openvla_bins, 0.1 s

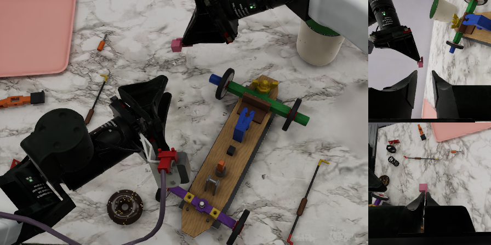R 7 -149 613, -87 16 47, 14 -83 54, 3. L -29 -47 571, 80 -51 33, 18 72 67, 28. Camera 697, -5 -41 -91

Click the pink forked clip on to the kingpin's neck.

133 129 123 125 128 126 0 131 125 129 129 129 128 81
